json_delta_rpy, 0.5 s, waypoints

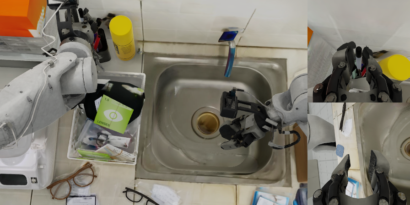R 377 -190 140, -32 70 -64, 81 -15 -57, 38. L 695 190 235, 87 6 -49, 9 -100 3, 12. Camera 235 -3 1118, 24 0 -97, 1 -100 0

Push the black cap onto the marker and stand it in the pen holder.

{"right": {"grip": 0.32}, "left": {"position": {"x": 6.2, "y": 0.2, "z": -50.0}, "rotation": {"roll": -0.6, "pitch": -0.1, "yaw": -3.1}, "grip": 0.00}}
